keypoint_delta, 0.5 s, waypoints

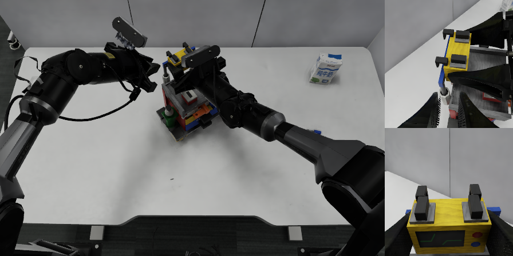R -25 600 468, -55 28 79, 82 2 57, 62. L -94 557 423, 52 66 54, 69 4 -72, 16. Camera 840, 0 90 43, 100 0 0

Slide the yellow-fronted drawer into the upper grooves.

R502506501535497525468494478 L500500500497499503503500497
